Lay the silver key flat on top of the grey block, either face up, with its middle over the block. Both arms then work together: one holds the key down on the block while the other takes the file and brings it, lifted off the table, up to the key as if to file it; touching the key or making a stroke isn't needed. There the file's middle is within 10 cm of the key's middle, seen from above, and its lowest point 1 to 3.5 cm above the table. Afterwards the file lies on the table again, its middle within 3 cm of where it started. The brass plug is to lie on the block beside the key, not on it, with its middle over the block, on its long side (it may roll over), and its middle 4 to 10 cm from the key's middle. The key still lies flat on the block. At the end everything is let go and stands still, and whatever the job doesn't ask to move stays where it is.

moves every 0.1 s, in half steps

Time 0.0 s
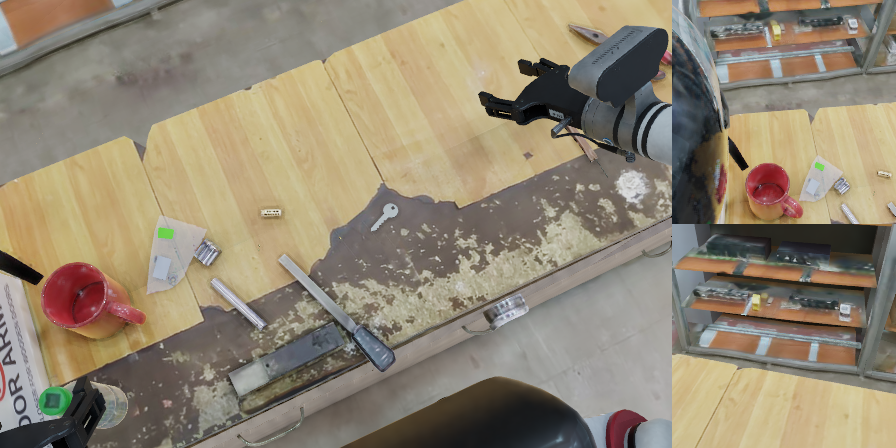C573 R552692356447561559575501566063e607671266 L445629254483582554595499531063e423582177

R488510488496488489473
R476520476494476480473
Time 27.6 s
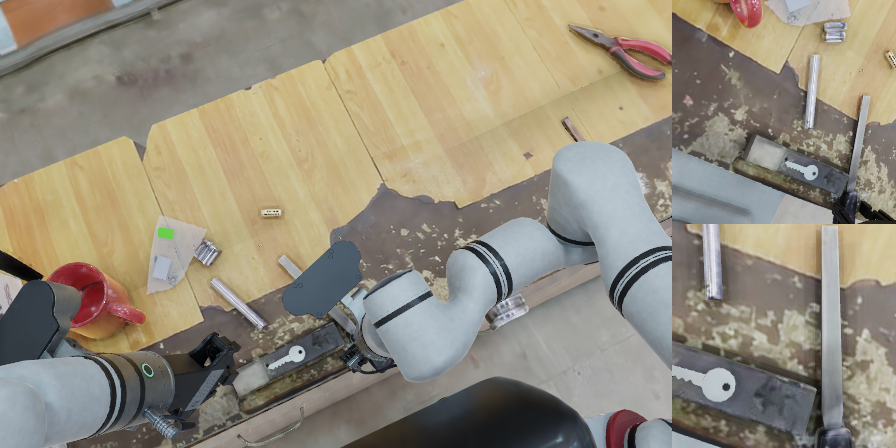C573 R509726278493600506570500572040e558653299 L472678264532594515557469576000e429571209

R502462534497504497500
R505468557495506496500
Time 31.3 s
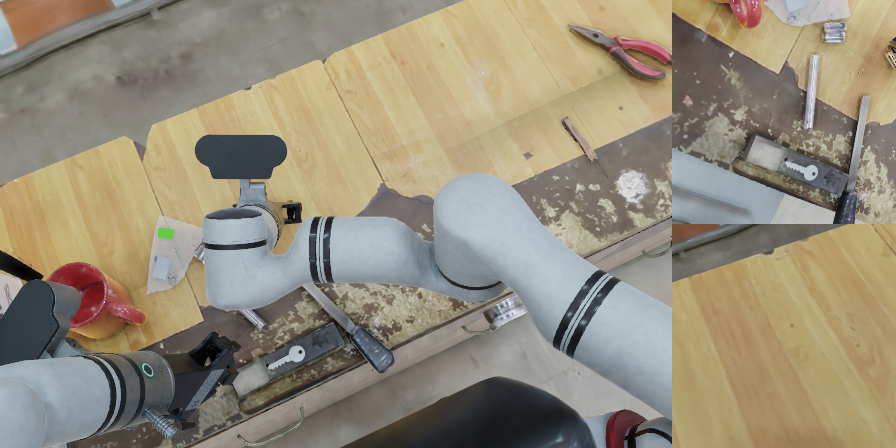C573 R477723325499590543600500502044e529639286 L472677264532594515557469576000e429571209

R494510504
R497514501
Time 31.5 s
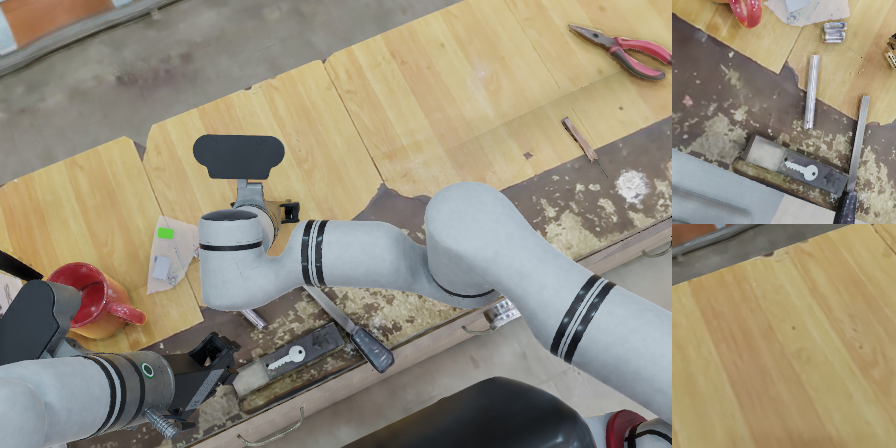C573 R476724325500590544600500501044e527638285 L472677264532594515557469576000e429571209

R500516500
R501512503
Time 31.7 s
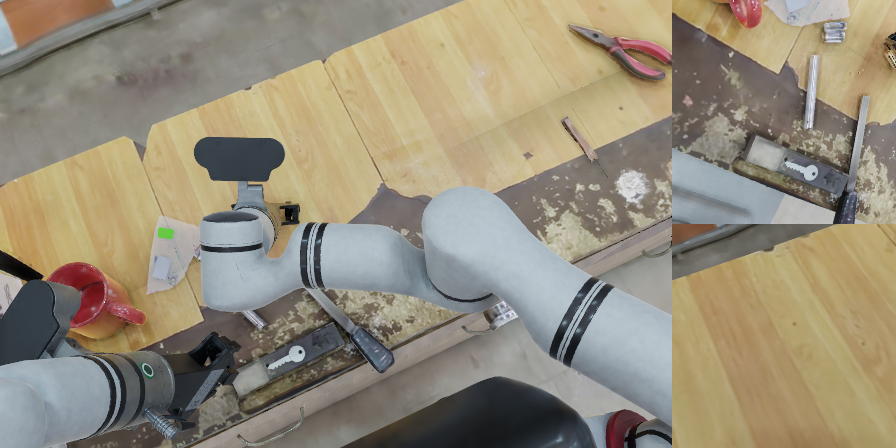C573 R476726325500590544600500501044e527639284 L472677264532594515557469576000e429571209

R499512502
R499512502
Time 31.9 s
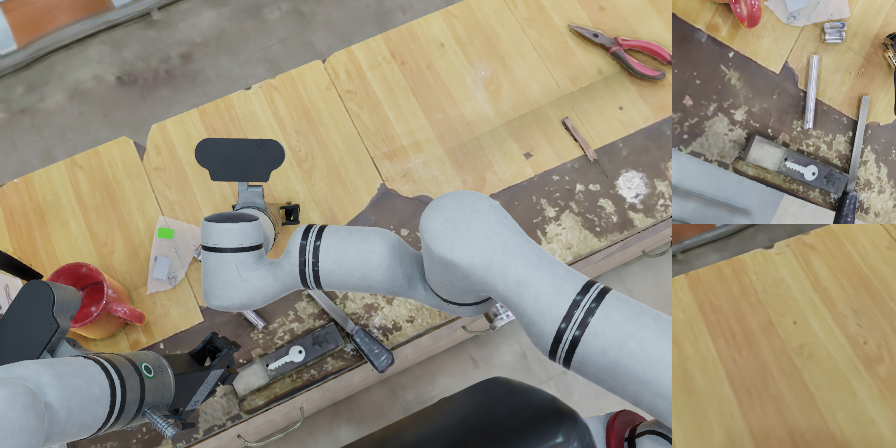C573 R476727325500590544600500501044e527639283 L472677264532594515557469576000e429571209

R500510500e501498503
R502506501e502496505
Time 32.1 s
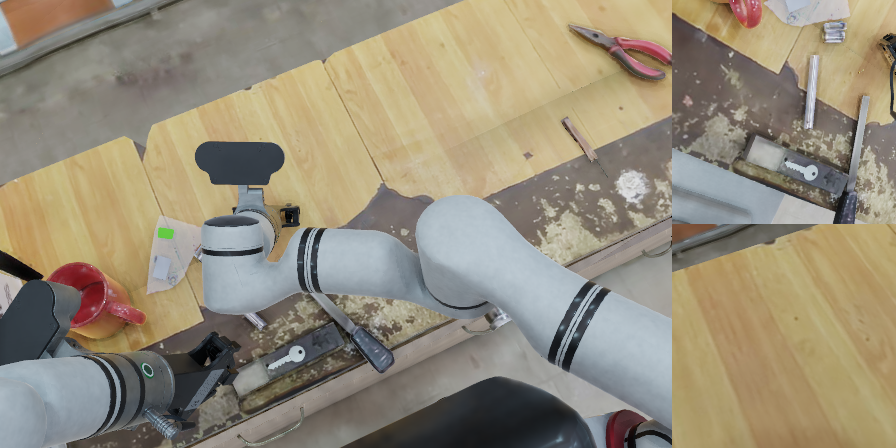C573 R476728325500590544600499501044e526639283 L472677264532594515557469576000e429571209

hold
hold
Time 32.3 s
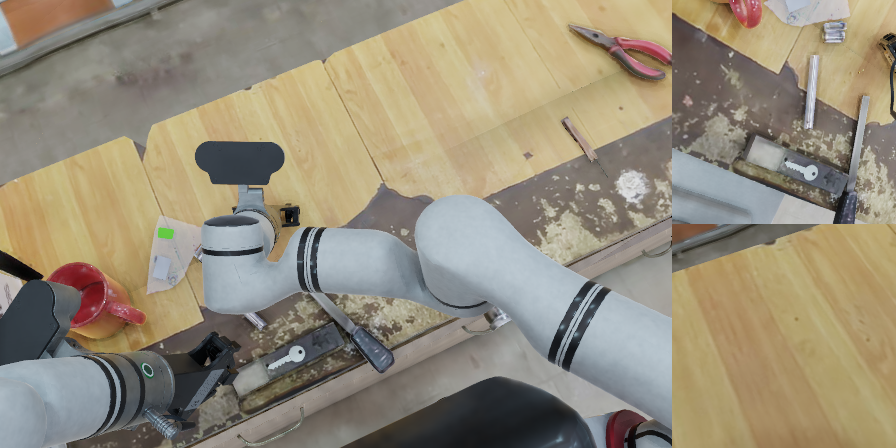C573 R476728325500590544600499501044e526639283 L472677264532594515557469576000e429571209

hold
R502500501500500500460
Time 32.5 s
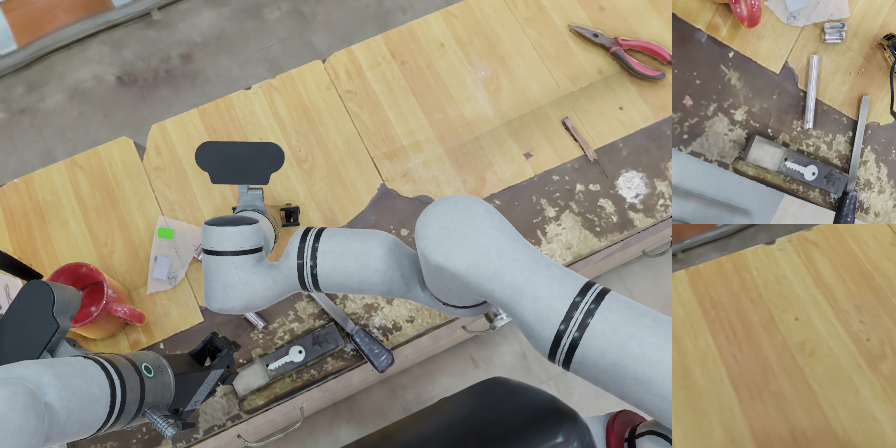C573 R476728325500590544600499501044e526639283 L472677264532594515557469576000e429571209

R502502501500500500460
R502500501500500500469
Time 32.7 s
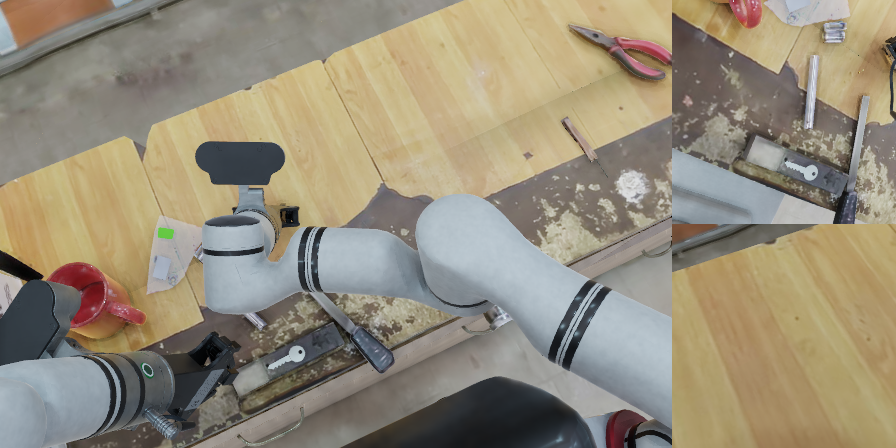C573 R476728325500590544600500501028e527639283 L472677264532594515557469576000e429571209

R502500501500500500473
R502500501500500500473
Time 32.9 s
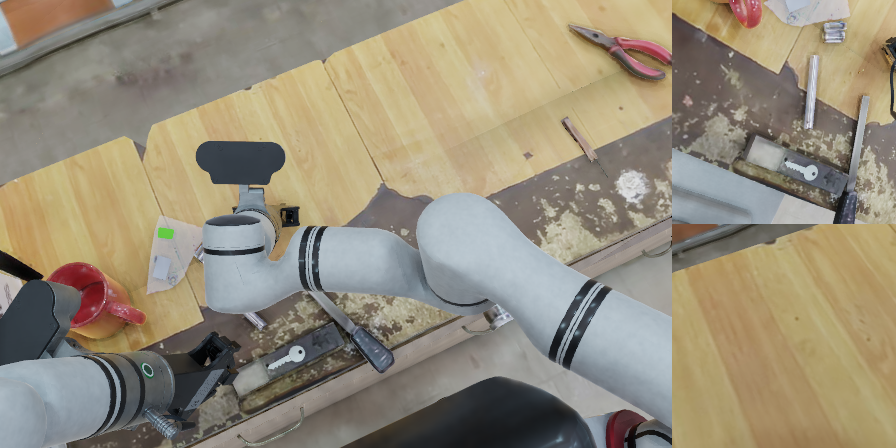C573 R476728325500590544600500501028e527639283 L472677264532594515557469576000e429571209

R500500500500500500473
hold
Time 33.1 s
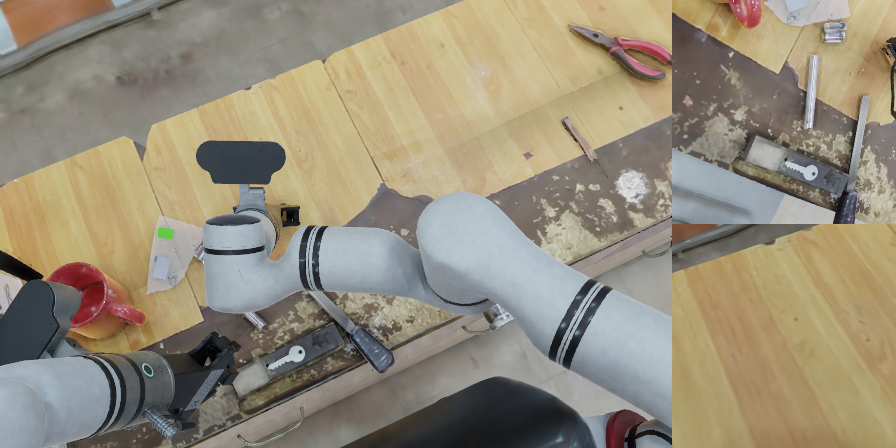C573 R476728325500590544600500501028e527639283 L472677264532594515557469576000e429571209

hold
hold
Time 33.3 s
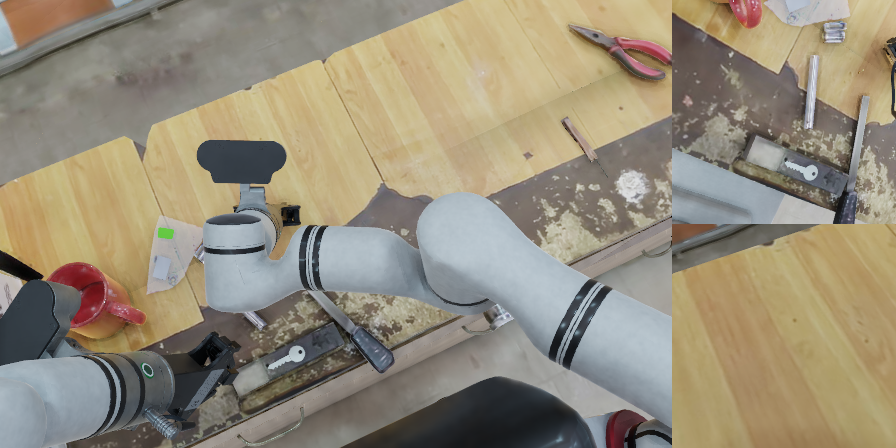C573 R476728326500590544600500501028e527639283 L472677264532594515557469576000e429571209

hold
R501474494496500500490
R504446486493500501490
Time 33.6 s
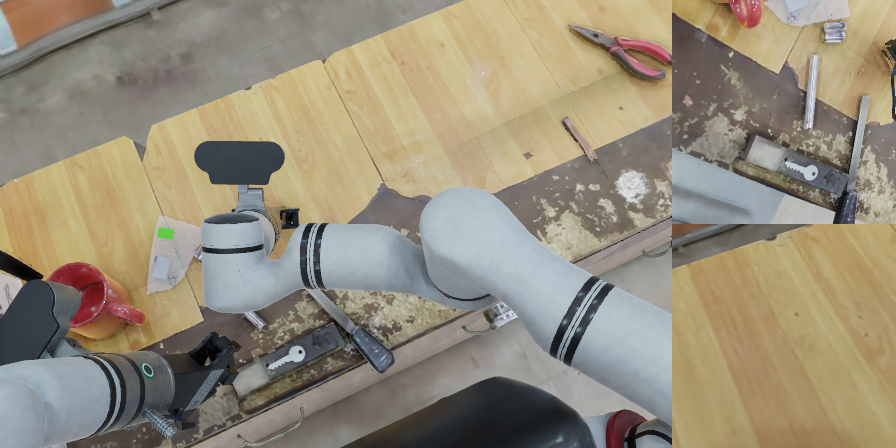C573 R476727324500591542600499502028e527638284 L472677264532594515557469576000e429571209

R516446474488502501490
R529464456485502500490
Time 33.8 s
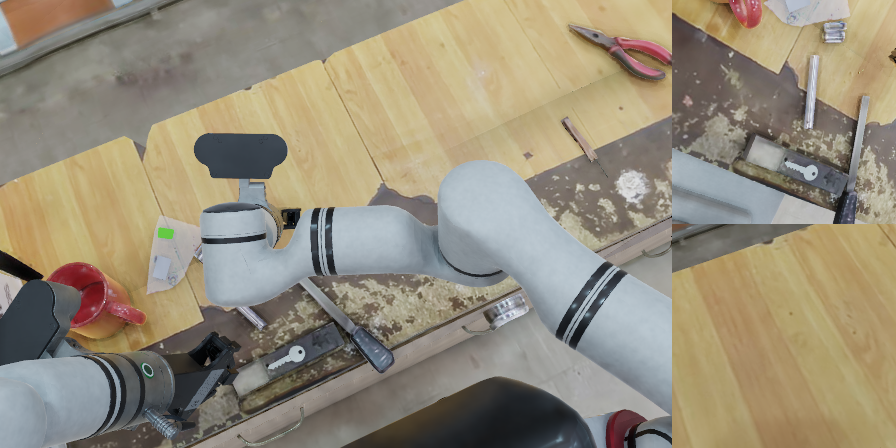C573 R478720320499593538600500502028e530635290 L472677264532594515557469576000e429571209

R535476443481502498490
R533484442483502499490
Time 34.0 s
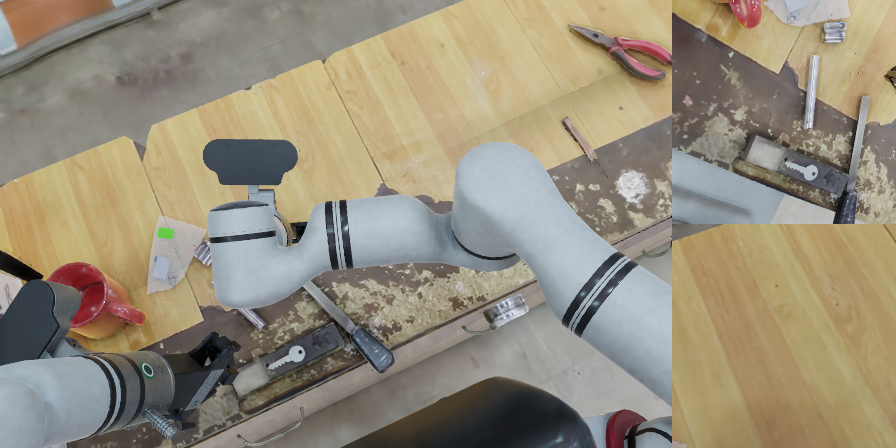C573 R480719315500594533600500502028e532635292 L472677264532594515557469576000e429571209

R534490441482502501490
R534496436482500501490
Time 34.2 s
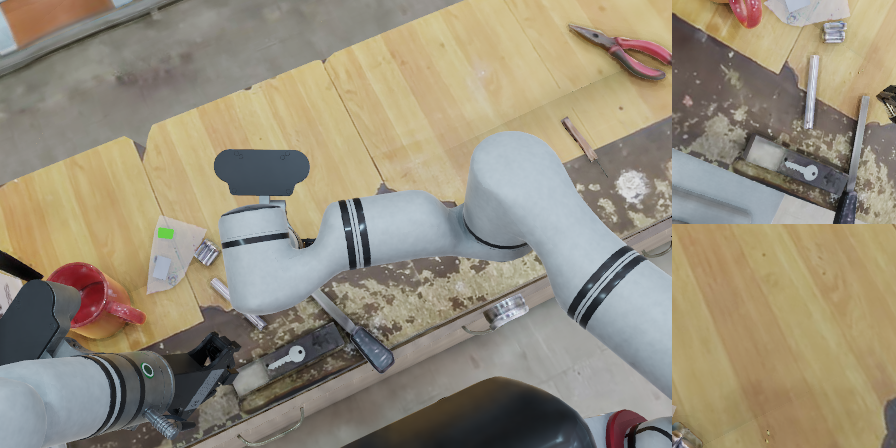C573 R483718308500596527600500501028e535635294 L472677264532594515557469576000e429571209

R523498464489500499490
R520498461489500499490
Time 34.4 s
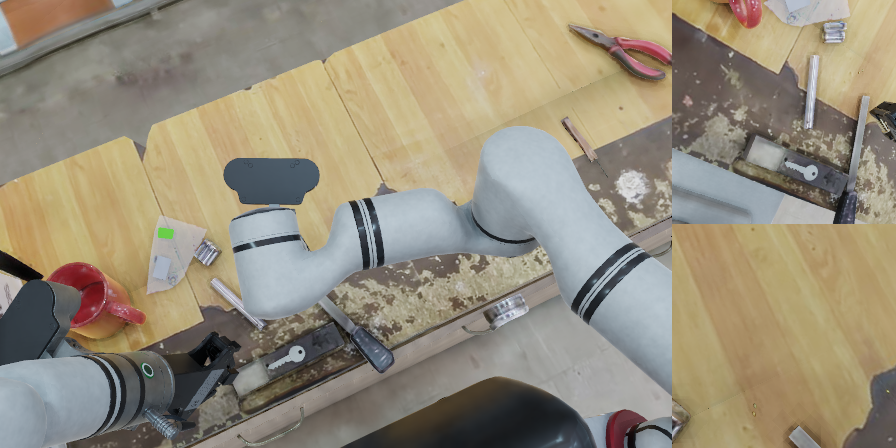C573 R486717302500598522600500502028e538636296 L472677264532594515557469576000e429571209

R526494448485502500490e519498515
R532496435480500500490e521502516
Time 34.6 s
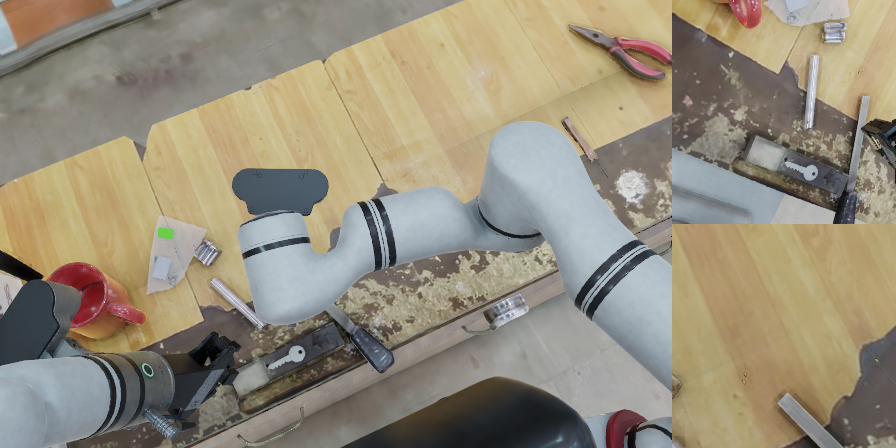C573 R489717295500599515600500501028e539637297 L472677264532594515557469576000e429571209

R523498464489500499490
R520502465489502499490
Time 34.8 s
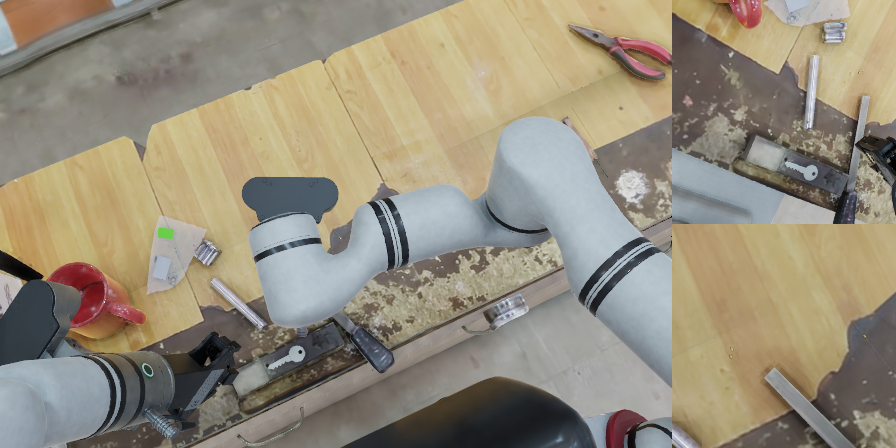C573 R491717292500599512600500502028e541637298 L472677264532594515557469576000e429571209

R520504456488502501490
R523506455487500499490
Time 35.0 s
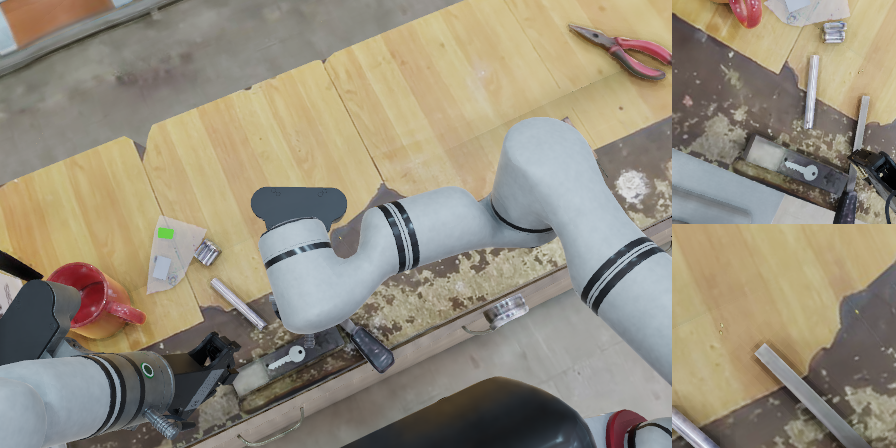C573 R493717288500600508600500501028e542639299 L472677264532594515557469576000e429571209

R518504464489500499490
R512502475493500501490
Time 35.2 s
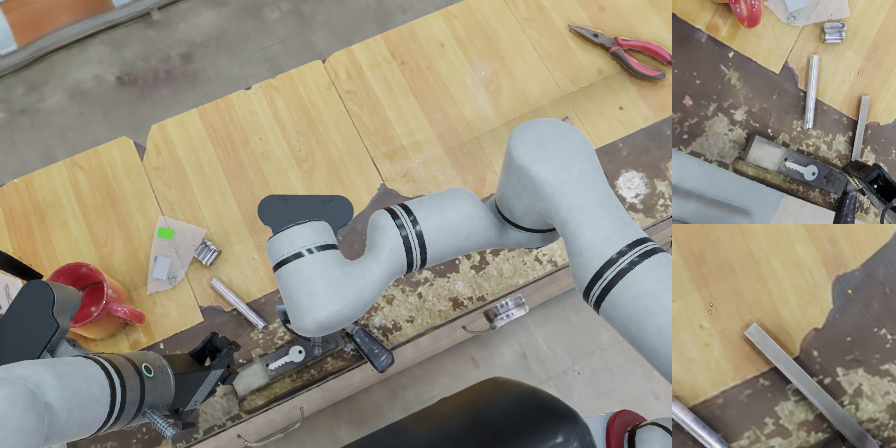C573 R495718283500600504600500501028e543640299 L472677264532594515557469576000e429571209

R507510485496500500490
R503516493
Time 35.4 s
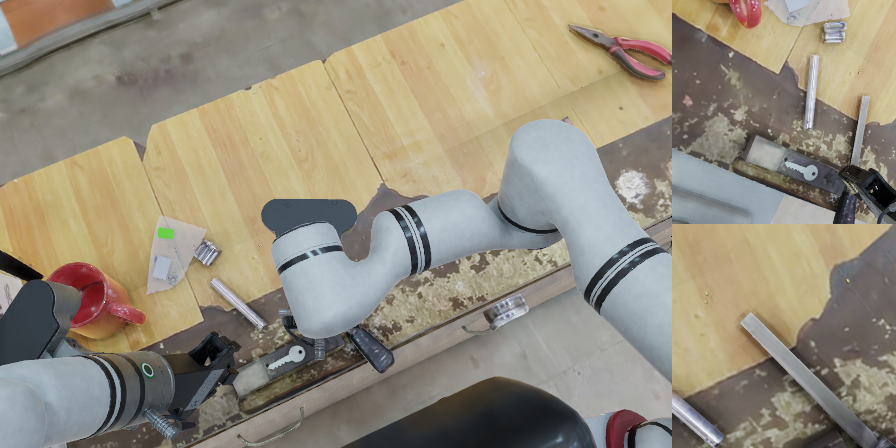C573 R496719282500600503600500501028e544641299 L472677264532594515557469576000e429571209

R503518493498502499490
R502516495496502500490
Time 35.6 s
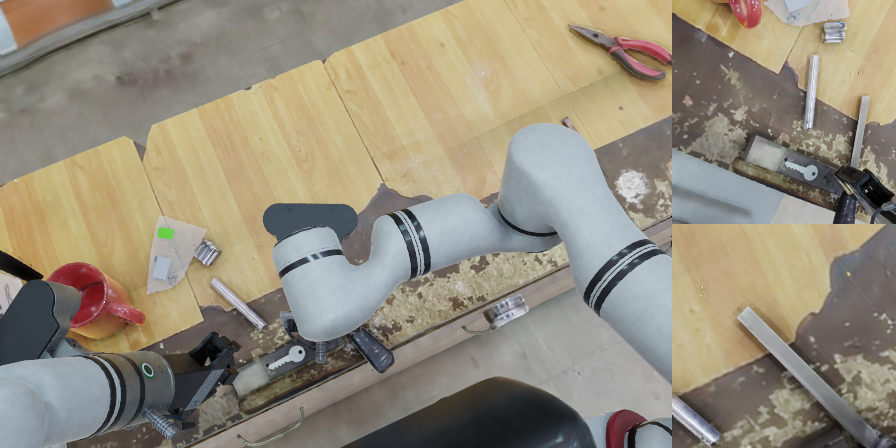C573 R496721281500600502600500501028e544642299 L472677264532594515557469576000e429571209

R502514496
R503514497
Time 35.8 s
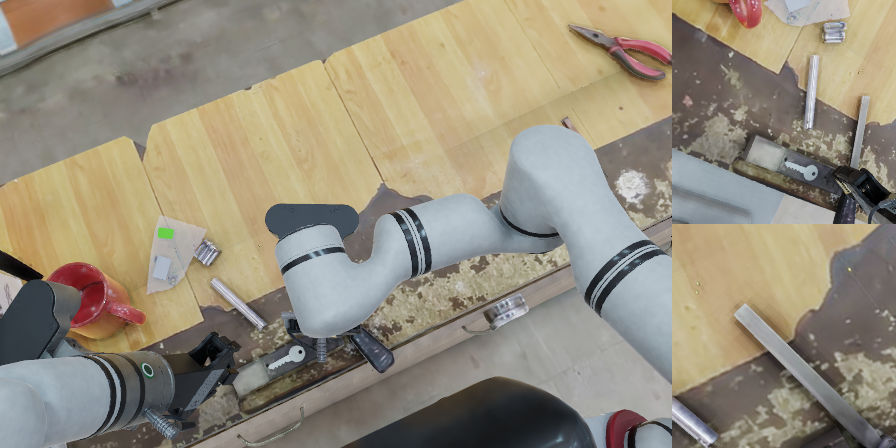C573 R496722281500600501600500501028e545643299 L472677264532594515557469576000e429571209

R502514495e501496503
R502510495e502494505
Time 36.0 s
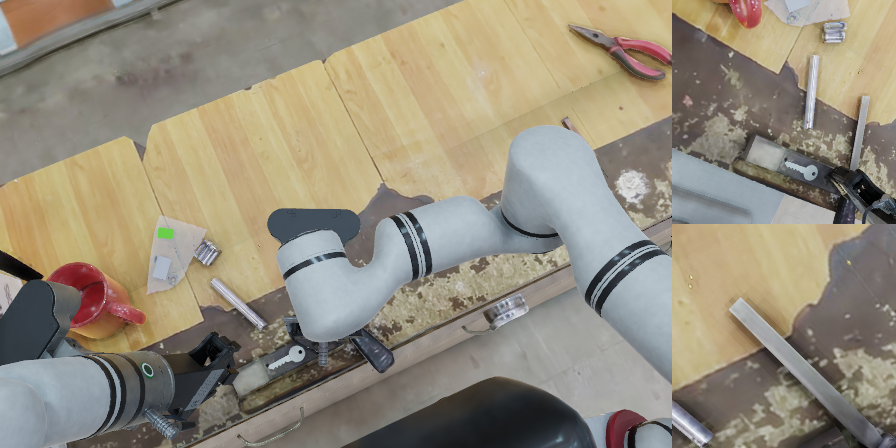C573 R497723280500600500600500501028e545643299 L472677264532594515557469576000e429571209

R498502499
hold
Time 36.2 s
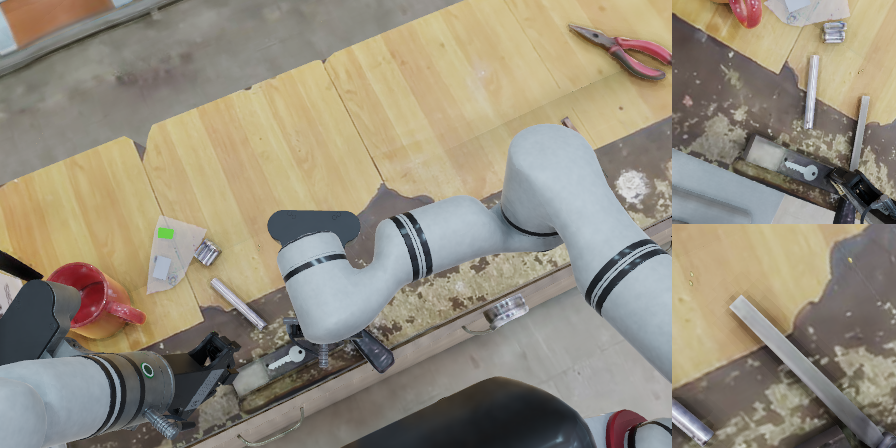C573 R497724280500600500600500501028e545642299 L472677264532594515557469576000e429571209

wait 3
R501494503498500499514
R501488503498500499510
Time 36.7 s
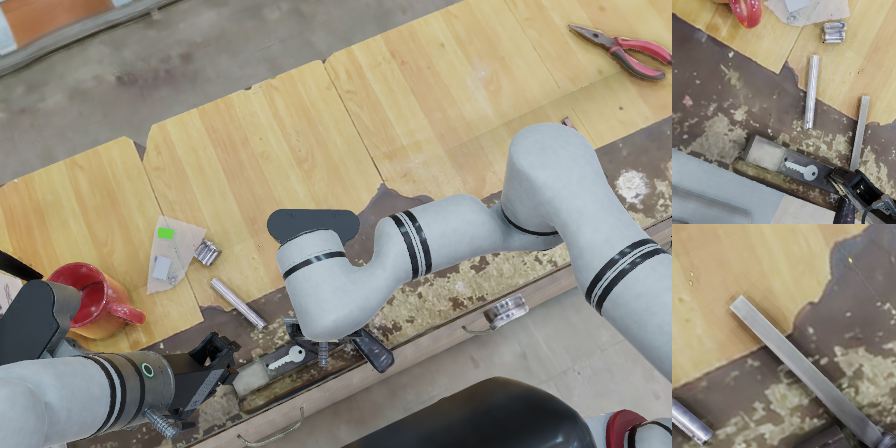C573 R497723280500600500600500501033e545642299 L472677264532594515557469576000e429571209

R499468502500500500508
R499454502
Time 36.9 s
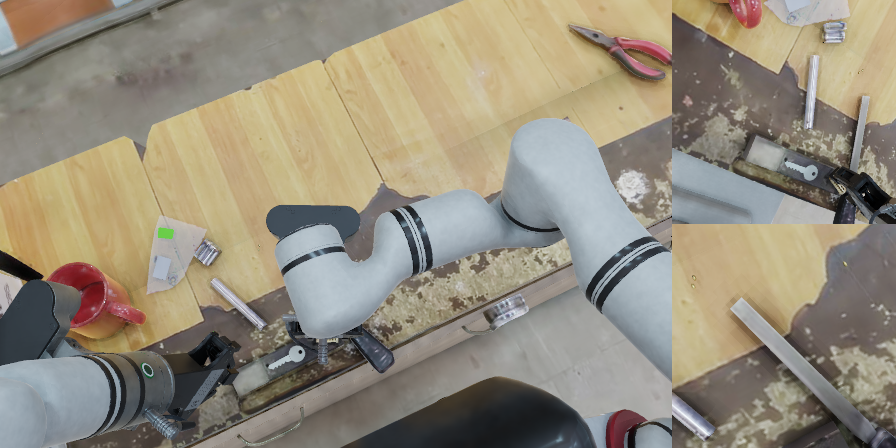C573 R497721280501600500600499501038e545641300 L472677264532594515557469576000e429571209

R508434506
R517422510
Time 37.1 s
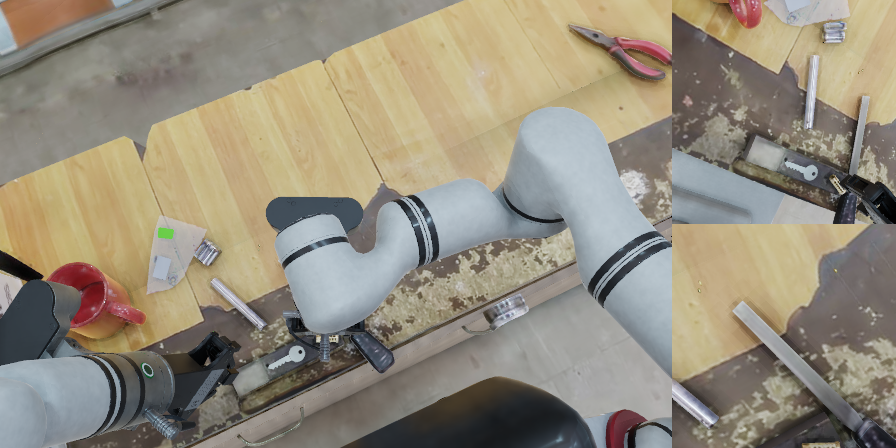C573 R498713280500600499600500501038e545637301 L472677264532594515557469576000e429571209

R528418520
R538420524
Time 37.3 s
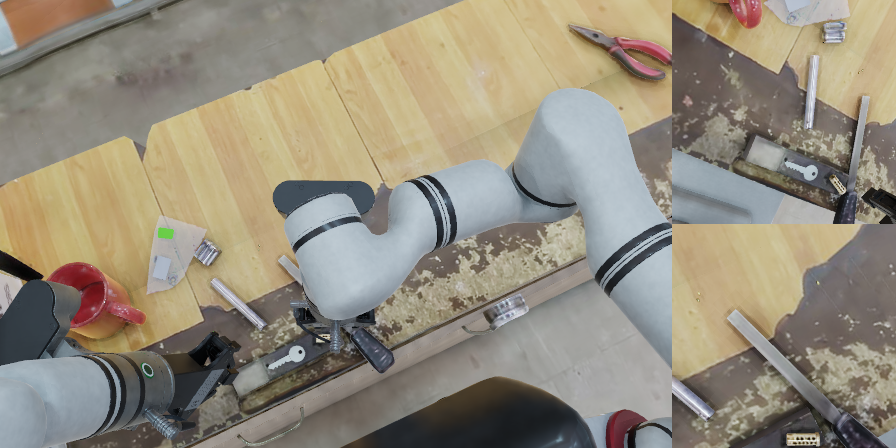C573 R501704282500600499600500501038e547633304 L472677264532594515557469576000e429571209

R545426527
R547430526
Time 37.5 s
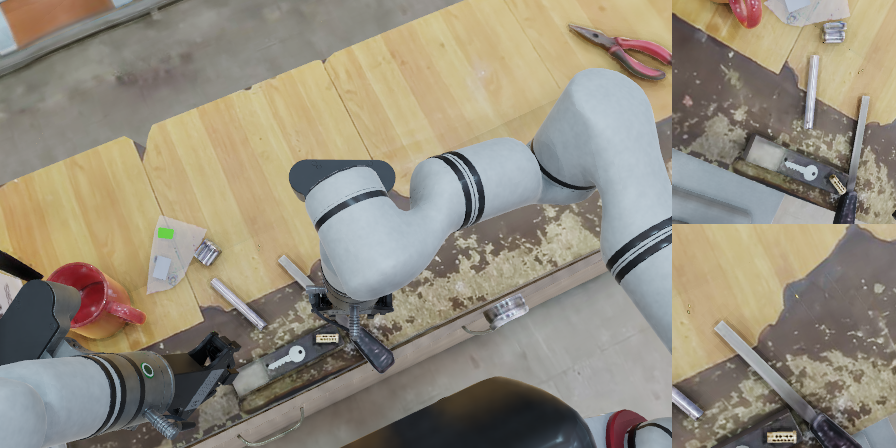C573 R504699284500600500600500501038e549630306 L472677264532594515557469576000e429571209

R529460518
R509488509
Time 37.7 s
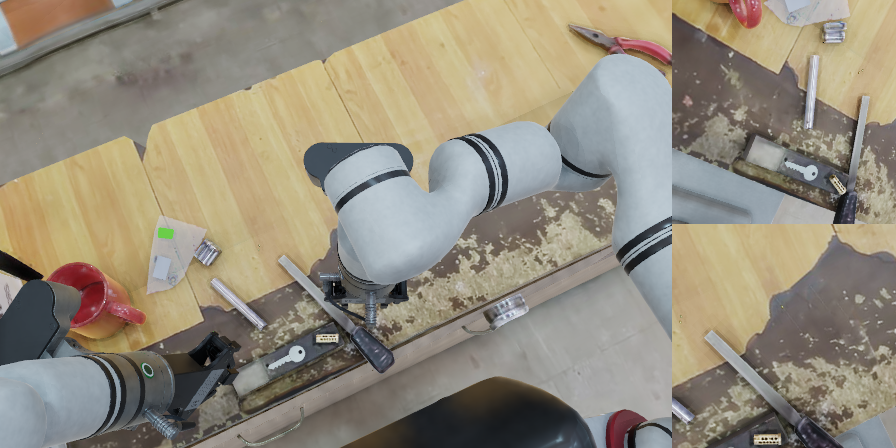C573 R508694286500600500600500501038e552627307 L472677264532594515557469576000e429571209

hold
hold
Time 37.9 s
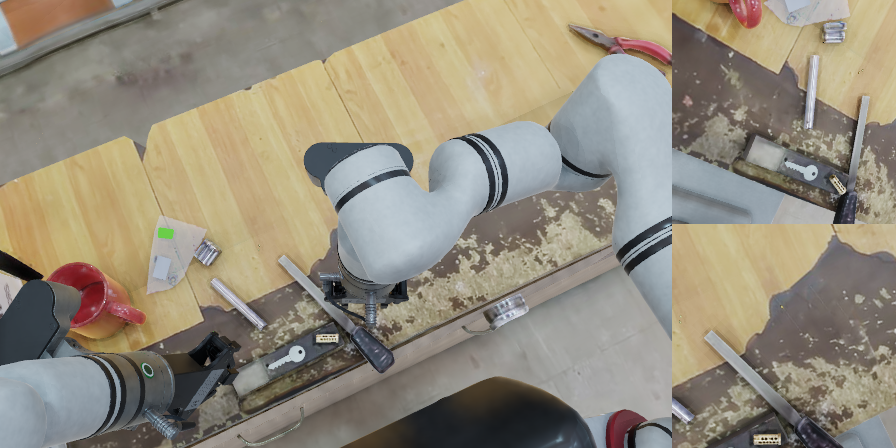C573 R508694286500600500600500501038e552627307 L472677264532594515557469576000e429571209

hold
hold
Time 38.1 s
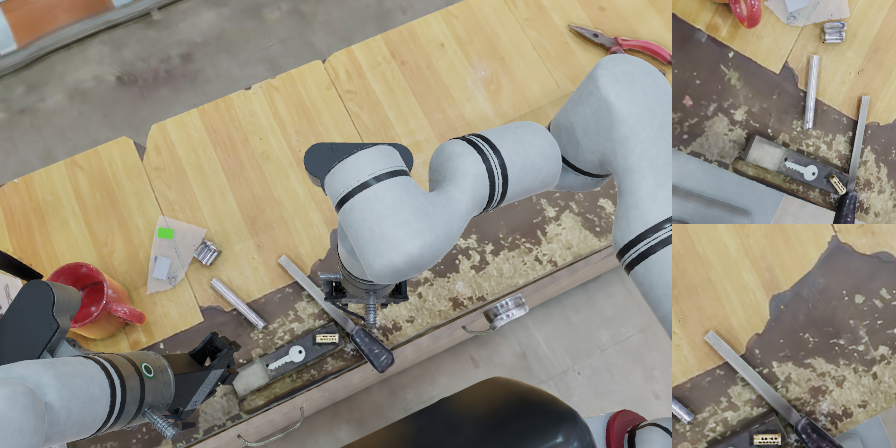C573 R508694286500600500600500501038e552627307 L472677264532594515557469576000e429571209

hold
hold
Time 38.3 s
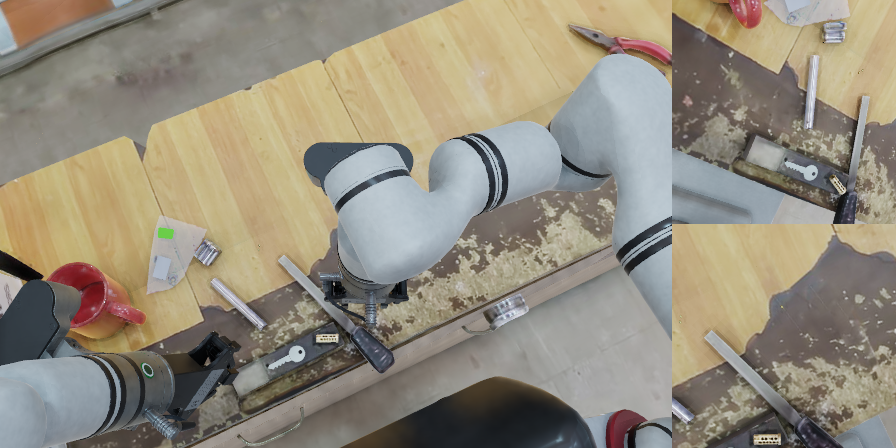C573 R508694286500600500600500501038e552627307 L472677264532594515557469576000e429571209

hold
hold
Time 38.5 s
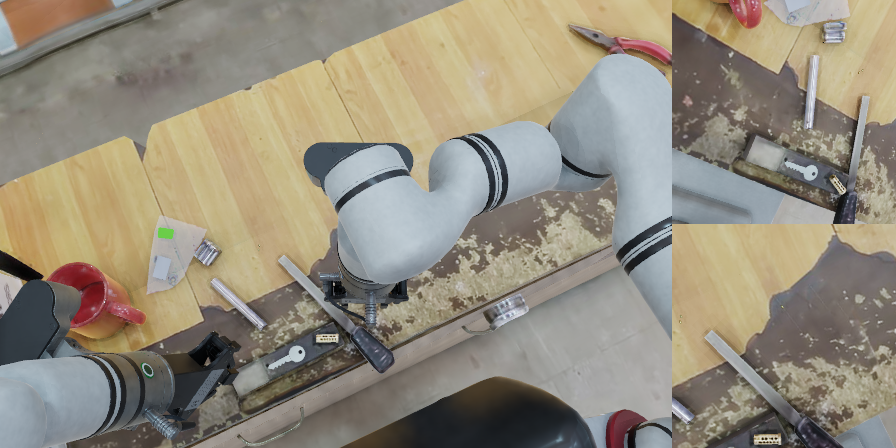C573 R508694286500600500600500501038e552627307 L472677264532594515557469576000e429571209

hold
hold
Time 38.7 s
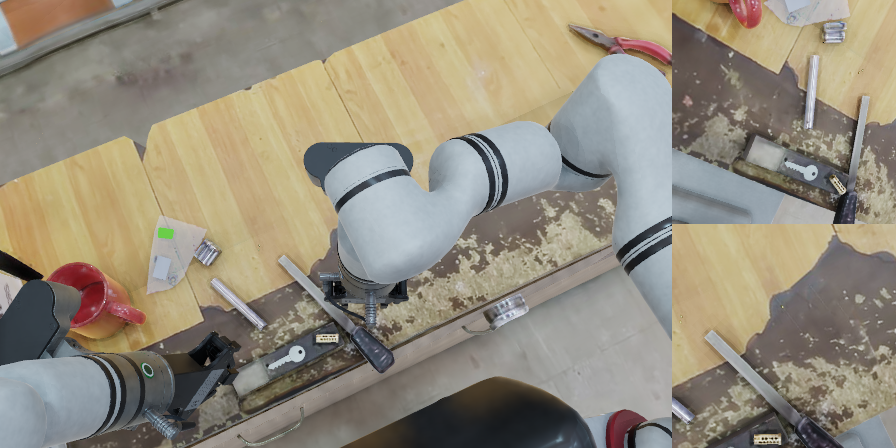C573 R508694286500600500600500501038e552627307 L472677264532594515557469576000e429571209

hold
hold
